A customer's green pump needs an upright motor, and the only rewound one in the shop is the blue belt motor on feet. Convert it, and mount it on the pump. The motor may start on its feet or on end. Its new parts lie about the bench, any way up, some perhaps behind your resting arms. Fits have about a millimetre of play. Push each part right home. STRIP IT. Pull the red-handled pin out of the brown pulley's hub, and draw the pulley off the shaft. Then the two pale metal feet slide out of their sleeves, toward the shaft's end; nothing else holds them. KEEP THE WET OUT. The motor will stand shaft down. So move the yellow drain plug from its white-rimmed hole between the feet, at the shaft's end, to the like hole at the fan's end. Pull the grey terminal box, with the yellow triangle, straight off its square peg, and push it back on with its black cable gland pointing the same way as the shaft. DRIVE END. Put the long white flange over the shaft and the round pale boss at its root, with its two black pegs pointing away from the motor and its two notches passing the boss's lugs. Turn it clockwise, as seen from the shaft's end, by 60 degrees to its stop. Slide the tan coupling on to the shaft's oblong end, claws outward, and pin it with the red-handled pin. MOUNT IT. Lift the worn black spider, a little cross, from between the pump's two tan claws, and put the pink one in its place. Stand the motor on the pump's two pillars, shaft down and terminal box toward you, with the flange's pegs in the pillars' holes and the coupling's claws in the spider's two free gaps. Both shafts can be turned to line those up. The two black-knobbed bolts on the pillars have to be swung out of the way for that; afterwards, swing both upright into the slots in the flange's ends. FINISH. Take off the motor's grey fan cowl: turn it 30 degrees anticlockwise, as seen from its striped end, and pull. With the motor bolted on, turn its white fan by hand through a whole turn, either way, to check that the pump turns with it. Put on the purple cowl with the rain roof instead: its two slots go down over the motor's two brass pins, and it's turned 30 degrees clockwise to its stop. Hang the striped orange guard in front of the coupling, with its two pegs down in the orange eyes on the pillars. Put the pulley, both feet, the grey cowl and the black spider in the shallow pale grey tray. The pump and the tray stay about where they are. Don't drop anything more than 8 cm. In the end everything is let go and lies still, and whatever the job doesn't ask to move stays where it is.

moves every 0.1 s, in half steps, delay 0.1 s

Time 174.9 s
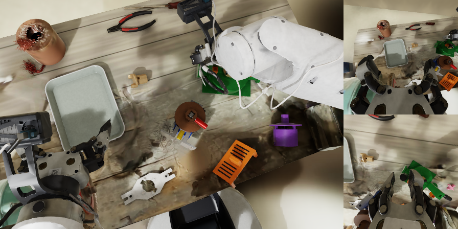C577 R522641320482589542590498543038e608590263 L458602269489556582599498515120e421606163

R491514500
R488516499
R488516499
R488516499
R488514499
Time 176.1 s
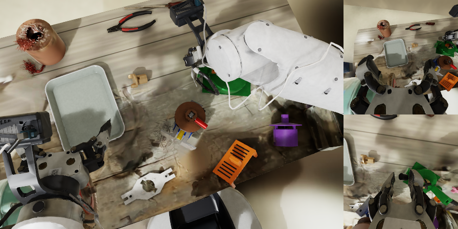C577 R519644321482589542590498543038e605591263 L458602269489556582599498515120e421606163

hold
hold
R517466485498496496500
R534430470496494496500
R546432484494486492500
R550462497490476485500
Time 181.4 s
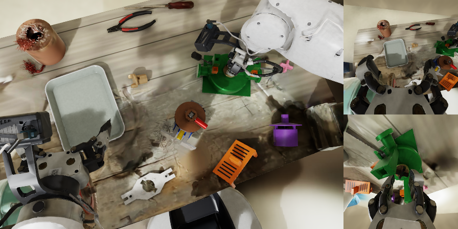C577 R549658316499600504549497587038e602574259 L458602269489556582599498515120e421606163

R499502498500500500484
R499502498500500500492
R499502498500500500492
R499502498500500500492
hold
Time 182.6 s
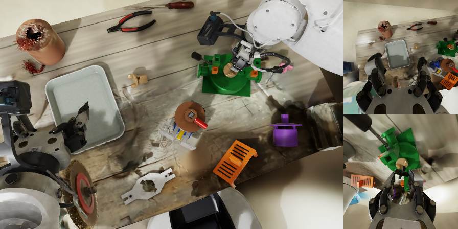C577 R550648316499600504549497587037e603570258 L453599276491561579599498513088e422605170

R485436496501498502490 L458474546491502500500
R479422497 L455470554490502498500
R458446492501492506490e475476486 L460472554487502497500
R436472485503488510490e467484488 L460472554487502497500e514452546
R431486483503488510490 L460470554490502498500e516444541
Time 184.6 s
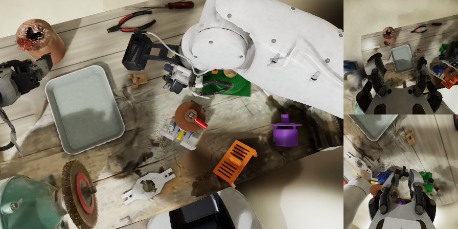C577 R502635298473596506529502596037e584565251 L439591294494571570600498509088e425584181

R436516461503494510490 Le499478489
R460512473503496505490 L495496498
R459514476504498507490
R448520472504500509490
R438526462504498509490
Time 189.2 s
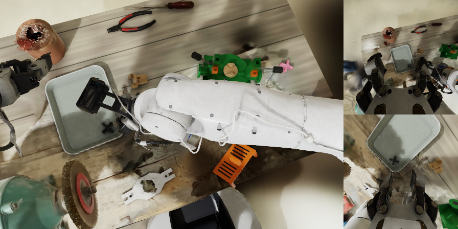C577 R472649281452586516541505591048e578579255 L439591294494571570600498509088e425576176

R550482520487510496500
R563472536486514494500
R536480522492510497500
R536482522492510497500
R550480524488512495500
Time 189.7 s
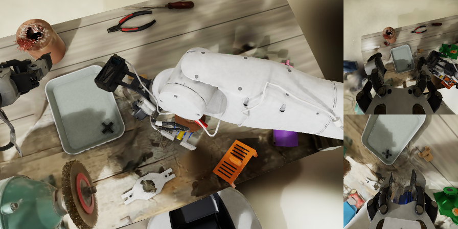C577 R482645286457590512549512587048e586577257 L439591294494571570600498509088e425576176

R563472536488516495500
R538480523494510496500
R539482521494510496500
R554482522489514496500
R566476534489518496500e545498509
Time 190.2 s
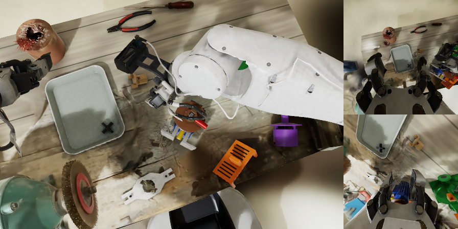C577 R494640292462592507557517580048e592575258 L439591294494571570600498509088e425576176

R541486520494510496500
R537488515495510498500
R555488520492514497500
R570480528492518497500
R542486517495512498500
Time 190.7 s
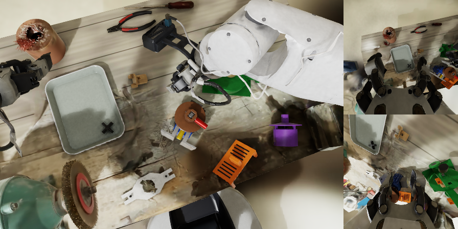C577 R508636298466594505567520571048e601574259 L439591294494571570600498509088e425576176

R541490515496510497500
R558490518495514498500
R572484524495520498500
R545490513496512497500
R542492512497510499500
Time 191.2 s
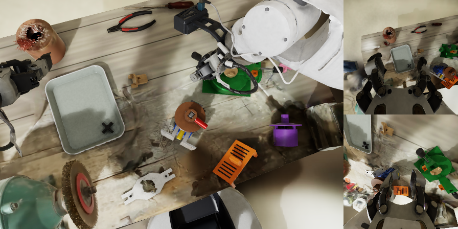C577 R521633303468595505576522562048e611572259 L439591294494571570600498509088e425576176

R557494516495516498500
R574492523495520498500
R544494512497512499500
R544498512496512497500
R558500513496514496500
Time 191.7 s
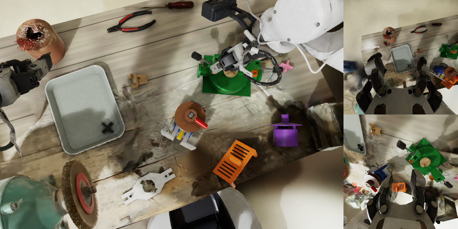C577 R534632306470595506583523552048e619571257 L439591294494571570600498509088e425576176

R574500523496518496500
R545500513498512496500
R545504513498512496500
R559506515496514493500
R576508522496518491500
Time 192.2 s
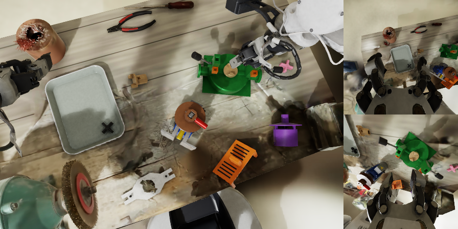C577 R547632310475597506589521541048e625571256 L439591294494571570600498509088e425576176

R543504514498512496500
R544508516498512496500
R558514518498514492500
R573516521496518488500
R545508513497512495500
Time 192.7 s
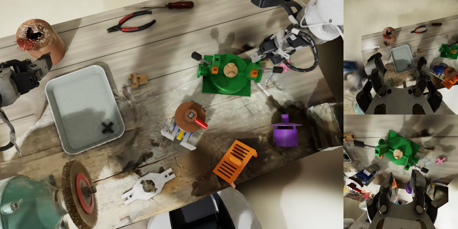C577 R561635315482598506594516529048e630571254 L439591294494571570600498509088e425576176

R543510514499512494500
R558516518499514489500e507488492
R573520521498518487500e507488492
R546510515499512494500
R543512514499512494500
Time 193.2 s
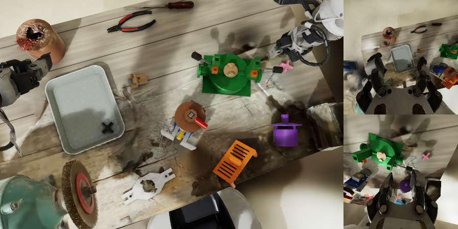C577 R575638319490599506598509518048e632570253 L439591294494571570600498509088e425576176

R558516518500514491500
R573522521499518489500
R545512513499512494500
R539522512499510494500e497496499
R549538513498512492500e498502501
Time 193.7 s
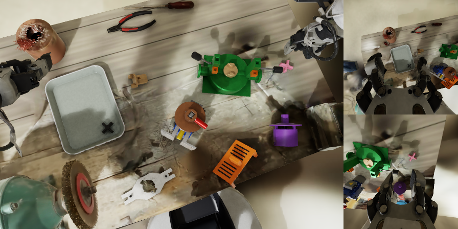C577 R587642323497600507600503508048e634571253 L439591294494571570600498509088e425576176

R557542516499514489500
R536528509499508494500
R517532503
R505536502
R504540498
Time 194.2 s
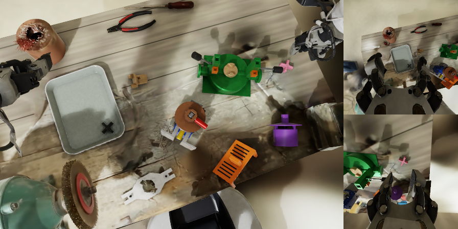C577 R595650325502600507600498501048e634572253 L439591294494571570600498509088e425576176

R501532497
R501526497
R501520497500502500500
R501518497
R499518498
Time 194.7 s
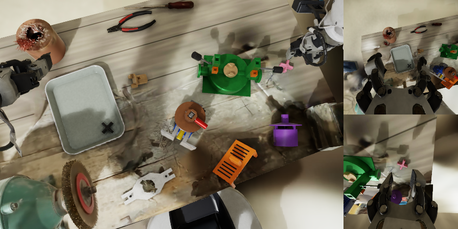C577 R596656325503600507600497501048e635575254 L439591294494571570600498509088e425576176

R499518498e493500504
R501518497e495500503
R504510500
R500504500
hold
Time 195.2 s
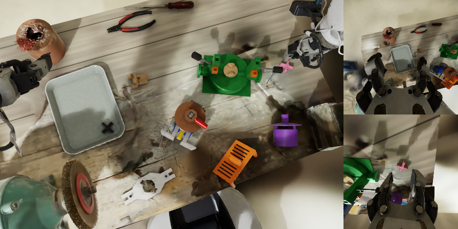C577 R596659325503600507600497500048e634575255 L439591294494571570600498509088e425576176

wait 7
R502516499
R501530497
R502532495499502498500
R500518496
R498514496
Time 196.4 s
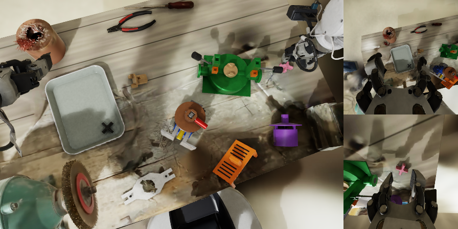C577 R596664325503600507600497499048e634577255 L439591294494571570600498509088e425576176

R499516498
R500518496
R500514496
R498514496
R499514498498502501500
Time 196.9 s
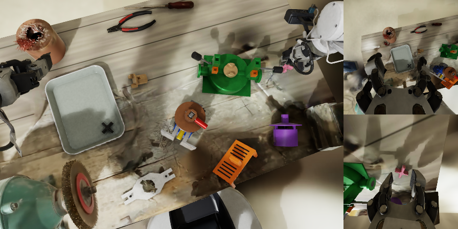C577 R596668325504600507600496499048e634579256 L439591294494571570600498509088e425576176

R499512498
R500506500500502500492
R498500501500500500492
R499500498500500500484
R499500498501500502484
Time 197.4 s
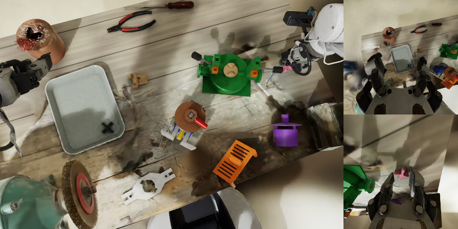C577 R596670325504600506600496498040e634580256 L439591294494571570600498509088e425576176

R499500498501500502484
R499498498500500500484
R499500498500500500492
R499500498500500500492
R499500498500500500492
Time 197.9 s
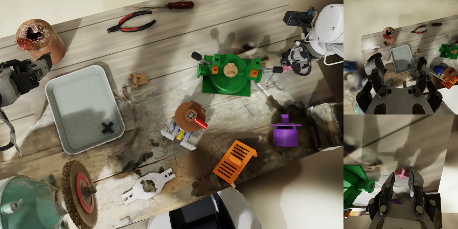C577 R596670325503600507600497498037e634579256 L439591294494571570600498509088e425576176

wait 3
R499452498
R500404500
R500372509
R500372509
R487380506502492499490
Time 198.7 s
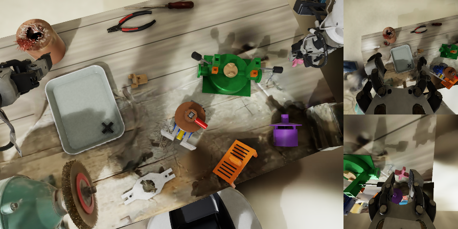C577 R596653323503600505600497498037e634572253 L439591294494571570600498509088e425576176

R474384506502482499490
R455418500502472499490
R443448497503464501490
R436478494500460500490
R436488494500462500490
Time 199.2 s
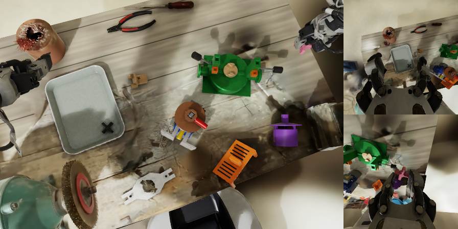C577 R586633322502600505598497521037e628564252 L439591294494571570600498509088e425576176

R436498492499462498490
R436498492500460500490e453488505
R436498492500460500490e453488504
R441494494501462497490
R436496494500462500490
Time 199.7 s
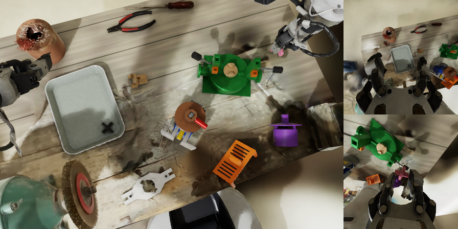C577 R570632320500600505584497555037e618563253 L439591294494571570600498509088e425576176

R435498490500460500490
R436502492500460500490
R436504492501460502490
R443528493501466502490e459504503
R453546495503472501490e462506504
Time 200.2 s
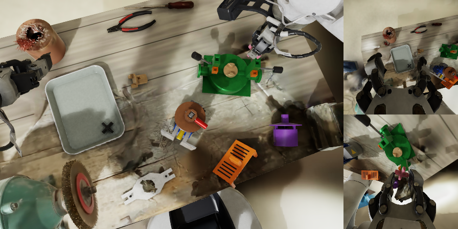C577 R554633317497600505559498581037e608564255 L439591294494571570600498509088e425576176

R471546496501480497490
R487544497499490498490
R496542502
R502538499
R503530501
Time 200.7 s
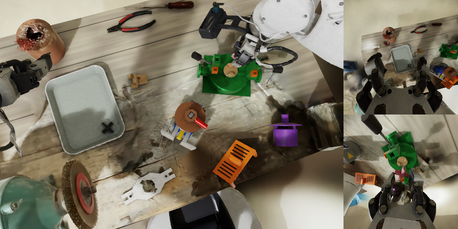C577 R549643316496600505549498587037e603567256 L439591294494571570600498509088e425576176

R503524501
R503520501e490496498
R503518501e489494496
R502512504
R499510503
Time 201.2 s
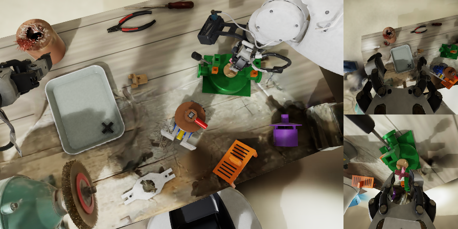C577 R549649316497600504549498587037e602568257 L439591294494571570600498509088e425576176

R498512501
R500512500
R500506500
hold
hold
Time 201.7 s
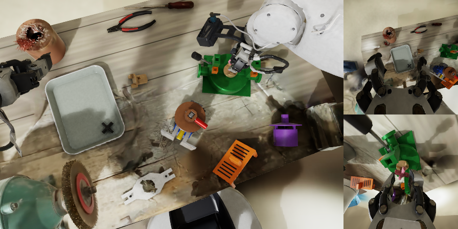C577 R549651316496600504549498587037e602568257 L439591294494571570600498509088e425576176

hold
R501508502
R504518503
R503522501502498499490
R502520499
R502512499
R503512501
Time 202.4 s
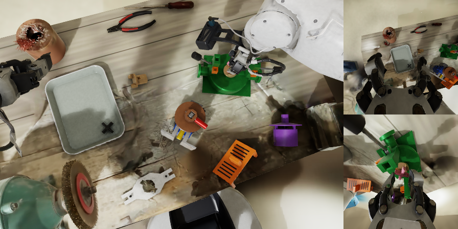C577 R549655316497600506548497588037e601569257 L439591294494571570600498509088e425576176

R503514501
R503512501
R502512499
R501512502
R502510499
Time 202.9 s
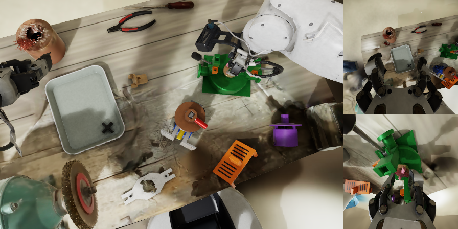C577 R549657316497600506548497587037e601570258 L439591294494571570600498509088e425576176

R501506502
hold
R500502500500500500514
R500502500500500500510
R500502500500500500507
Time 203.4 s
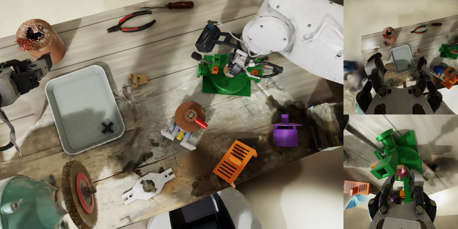C577 R549658316497600505548497587043e601571258 L439591294494571570600498509088e425576177

hold
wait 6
R500470500 L529510495491502500500
R500440500 L557520489482502500500
R497420504 L572522488479504499500
R497418504 L572520488480504501500
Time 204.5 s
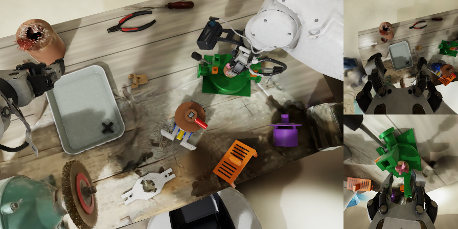C577 R550652316498600505549497587047e602568257 L446594292495576564600499509088e426574180

R496420502 L571522489480502501500
R496420502 L572522488482504500500
R500434491504494512500 L572522487482504500500e529462526
R504446480505490520500 L572522487479504499500e533456526
R511452472504490521500 L564518490481502503500
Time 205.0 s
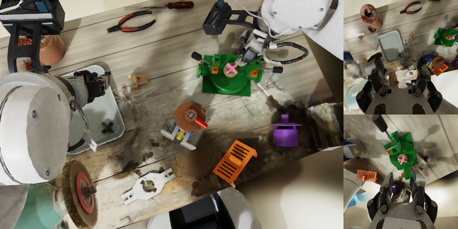C577 R550635315492600506547498588047e606562254 L464600289498587550600499507088e432568187

R507464470506490521500 L564520490480502501500
R507476470507490523500 L570522487480502501500
R511484468504490522500 L568522488482502500500e542464530
R511486468506490521509 L570522487481502498500e547462528
R511488468506490521509 L562518489481502503500
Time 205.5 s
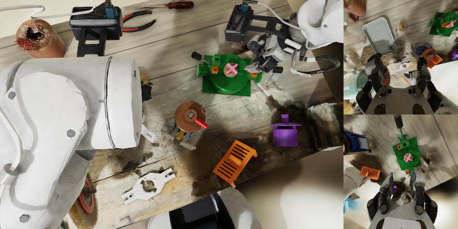C577 R552629308473596510539502592048e624557248 L481606285499594534600499505088e441561196

R510488466506488521506 L563520488480502501500
R511488468506490521500 L568522488480502501500
R511488468506490521500 L568524488479502499500e556478532
R511488468506490521500 L570526487479502499500e559476529
R511488468509490522500 L561520492483502502500
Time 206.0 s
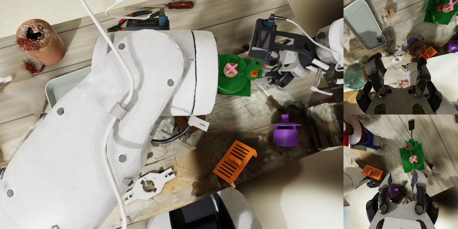C577 R554627300454588512530503595055e640559242 L498612281501599516600499504088e454557204

R511488468509492522500 L563520488482502500500
R509490469507492519500 L559522488484502499500
R504492478504494513500 L537514493489502501500
R504492482504496512500 L521518496494500501500
R505492484505496511500 L513526500496500502500e524490504
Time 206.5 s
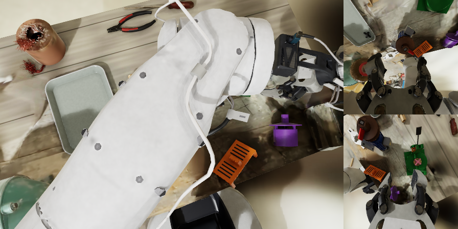C577 R556626294441579514524501597055e653565236 L511617279501600504600499502088e466554210

R504492485505496511500 L514530497496500500500e526488503
R502492486504496509500 L506522499
R503494487504496507500 L506516499498500501500
R502494490503496505500 L510514497
R501496493501498506500 L510516497496502502500e522488500
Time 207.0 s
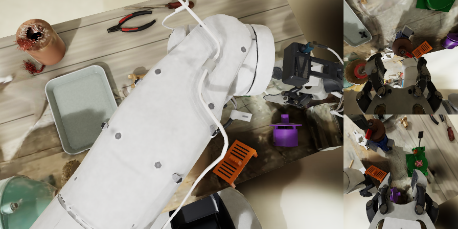C577 R557625291435574515521499598055e659570233 L514622278502600501600498503088e470553211

R501496493503498505500 L508516498e526484498
R503496492503498505500 L501512502
R501494493 L503510501
R500496496 L505506497
R501496497 L503504496
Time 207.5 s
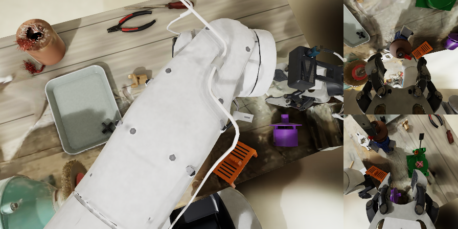C577 R557624290432572515520498598055e661572232 L515625278501600500600499502088e473551211

L502504499
Le508494498
Le508494498
hold
hold
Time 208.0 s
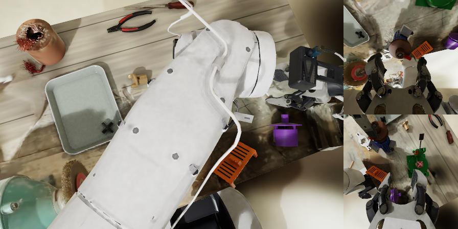C577 R557624290432571516520498598055e661573232 L516626278501600499600499502088e473551211

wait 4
L499516498497500499500
L499532498
L499542498
L500538496
L498530496
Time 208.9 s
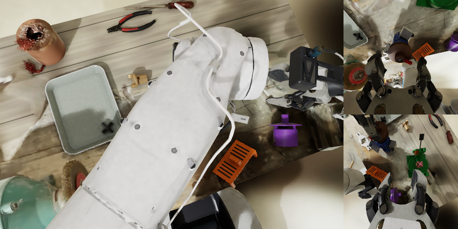C577 R557624290432571515520498598055e662573231 L516631278501600499600499502088e473553212

L498518496e505494497
L496514497e507492496
L495514498
L498516496
L500516496
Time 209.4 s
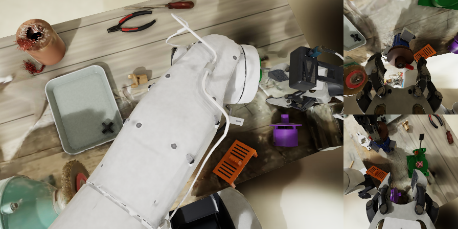C577 R557624290432571515520498598055e662573231 L515635278501600499600499502088e474553212

L499518498
L499516498
L498512496500498500460
L500506496500498500460e505494497
L500502496497500499460e505494497
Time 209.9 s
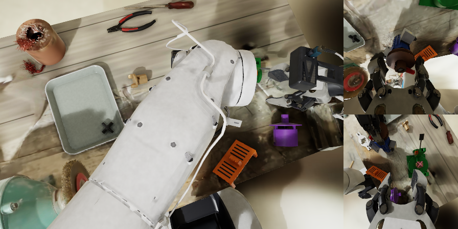C577 R557624290432571515520498598055e662573231 L515638278501600500600499503077e474554213

L500502496498500501460
L501502497498500501460
L501502497
L501502497
L501502497
